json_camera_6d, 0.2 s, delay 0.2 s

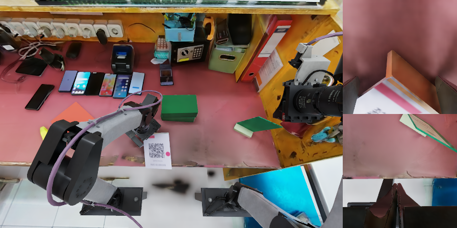R 303 -2 434, 0 -9 100, 100 1 0, 0. L -110 109 704, -16 34 93, 67 -65 35, 79. Camera 694, 1 -45 -89
{"right": {"position": [0.303, -0.002, 0.434], "rotation": [0.009, -0.996, -0.085, 1.000, 0.009, 0.001], "gripper": 0.000}, "left": {"position": [-0.110, 0.109, 0.704], "rotation": [-0.722, -0.681, 0.125, 0.674, -0.649, 0.353], "gripper": 0.079}}

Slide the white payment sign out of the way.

{"right": {"position": [0.303, -0.002, 0.434], "rotation": [0.009, -0.996, -0.086, 1.000, 0.009, 0.001], "gripper": 0.000}, "left": {"position": [-0.052, 0.133, 0.686], "rotation": [-0.754, -0.649, 0.102, 0.637, -0.686, 0.350], "gripper": 0.079}}
